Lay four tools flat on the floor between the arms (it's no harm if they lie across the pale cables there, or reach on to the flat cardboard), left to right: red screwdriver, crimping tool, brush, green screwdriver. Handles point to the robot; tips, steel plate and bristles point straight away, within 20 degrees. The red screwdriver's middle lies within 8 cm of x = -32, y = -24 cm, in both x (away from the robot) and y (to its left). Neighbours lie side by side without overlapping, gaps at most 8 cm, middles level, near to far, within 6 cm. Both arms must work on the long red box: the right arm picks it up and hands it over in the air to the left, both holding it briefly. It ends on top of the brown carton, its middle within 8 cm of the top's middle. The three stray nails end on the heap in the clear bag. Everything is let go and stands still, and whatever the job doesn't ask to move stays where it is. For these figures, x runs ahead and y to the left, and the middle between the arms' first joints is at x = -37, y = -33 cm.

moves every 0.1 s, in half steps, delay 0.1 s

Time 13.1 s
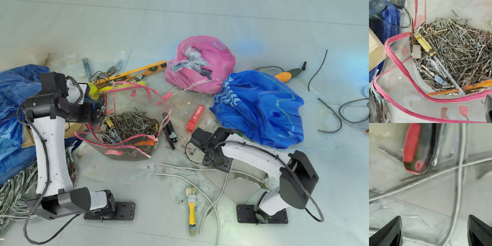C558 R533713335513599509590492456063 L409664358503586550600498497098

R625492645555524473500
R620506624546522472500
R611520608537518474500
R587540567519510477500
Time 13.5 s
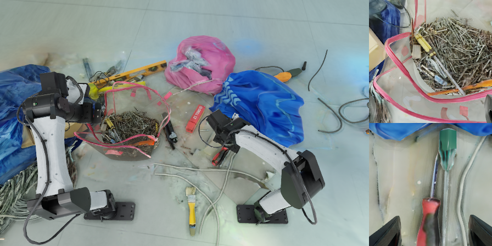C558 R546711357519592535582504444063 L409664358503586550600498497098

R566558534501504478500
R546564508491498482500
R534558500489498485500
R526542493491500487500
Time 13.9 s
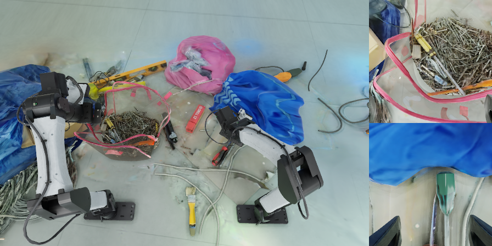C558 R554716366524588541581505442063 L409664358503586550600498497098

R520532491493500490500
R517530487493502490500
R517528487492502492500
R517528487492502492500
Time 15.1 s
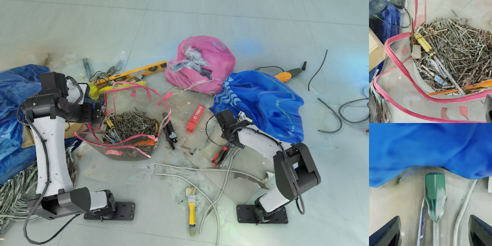C558 R557720365528588538581499442063 L409664358503586550600498497098

R504512504
R510522509
R517542515
R521556521
R519556519
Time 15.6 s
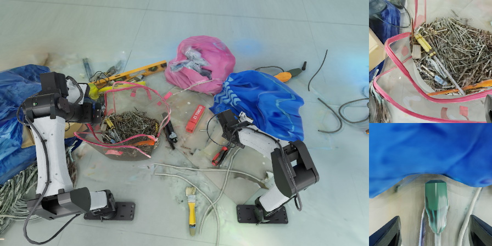C558 R559724368529587540581500441063 L409664358503586550600498497098

R513550513494496500500
R503534512496494502500
R499526512496494504500
R496516506496496504500
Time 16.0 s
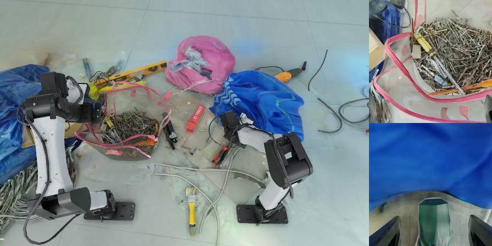C558 R563732371530587539580499441063 L409664358503586550600498497098

R494510502496496506500
R490504499498496506500
R490502499498496506500
R490502499500498506500
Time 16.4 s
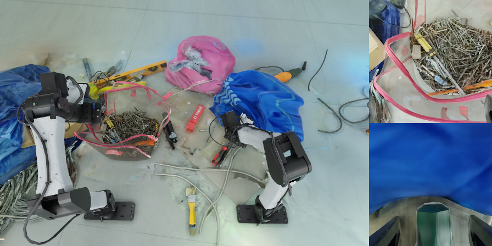C558 R563733372530587538581498441063 L409664358503586550600498497098

R490502499
R492500500
R494500500
R496500500
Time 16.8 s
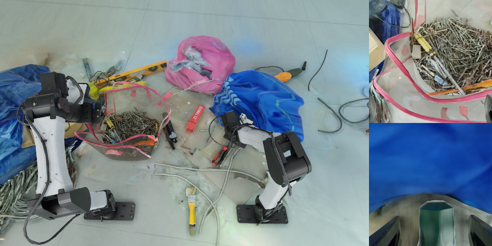C558 R562734372528588538581499442063 L409664358503586550600498497098

hold
hold
hold
hold
R500498502500500500460
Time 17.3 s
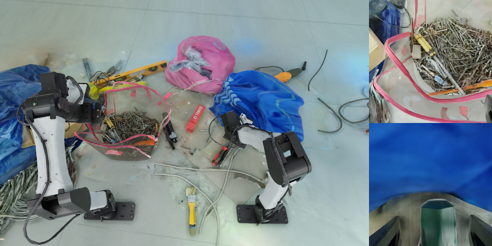C558 R562734371528588538582499442063 L409664358503586550600498497098

R500498500500500500460
R500498502500500500460
R500498500500500500473
R500498502500500498473
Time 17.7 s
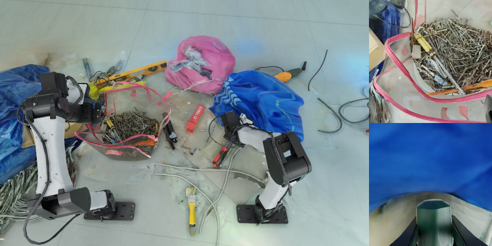C558 R562734372527588538582500442027 L409664358503586550600498497098

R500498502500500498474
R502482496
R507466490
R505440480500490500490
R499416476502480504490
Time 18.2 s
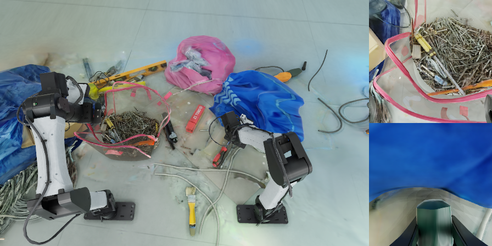C558 R563733369529589535582497442027 L409664358503586550600498497098

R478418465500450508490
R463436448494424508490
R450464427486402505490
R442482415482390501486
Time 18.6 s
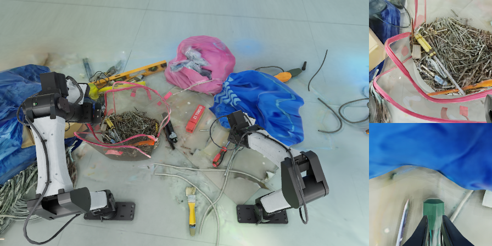C558 R560721363516590540593500463007 L409664358503586550600498497098

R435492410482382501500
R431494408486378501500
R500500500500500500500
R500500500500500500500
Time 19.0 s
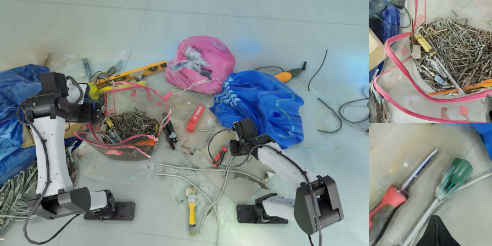C558 R554719350497593536599499511000 L409664358503586550600498497098

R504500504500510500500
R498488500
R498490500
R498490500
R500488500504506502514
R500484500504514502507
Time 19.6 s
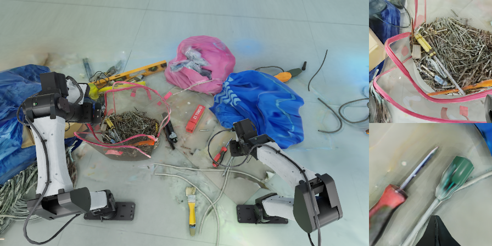C558 R554720351499594535600498508002 L409664358503586550600498497098

R504480504506536502510
R506476506510554503506
R505466514516566505515
R509462518522572505511
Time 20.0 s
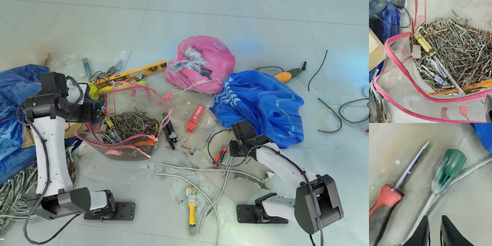C558 R555719349504594535600498494016 L409664358503586550600498497098

R511464519524570505514
R511468517524568505510
R511468517522562505513
R509468517522558505509
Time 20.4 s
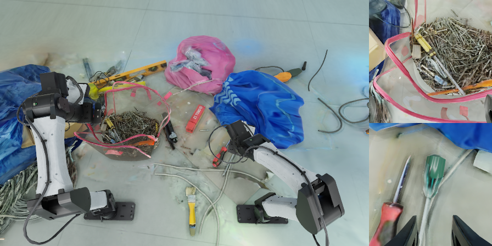C558 R557716350515591540593501463035 L409664358503586550600498497098

R509486522518540503514
R511504527514526503511
R509514526510514501505
R511520519504508498500
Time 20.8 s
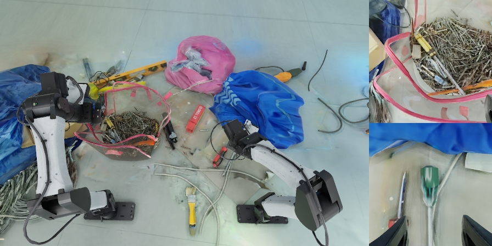C558 R557714352520588544585507448051 L409664358503586550600498497098

R514522507500508496500
R512516501498506496500
R510512501498504496500
R510510503500504496500
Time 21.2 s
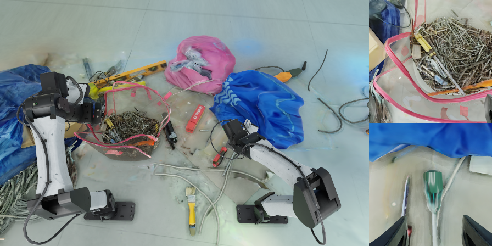C558 R558715354520587544584508447051 L409664358503586550600498497098

R510510503500504496500
R510510501
R508508498
R506504500
hold
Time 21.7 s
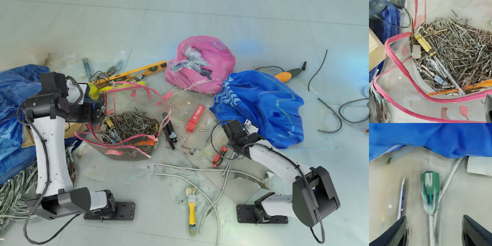C558 R559717354521587544584506446051 L409664358503586550600498497098

hold
hold
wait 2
R502512506498502502500
R505526510
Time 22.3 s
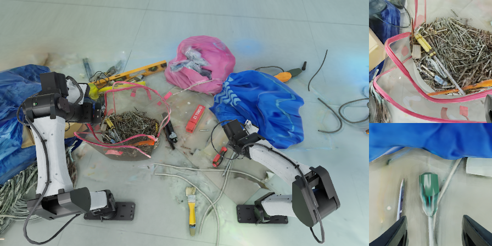C558 R559717354522587544584506445051 L409664358503586550600498497098

R509548518496504502500
R511564525494504502500
R511564523492500502500
R509556517492496500500
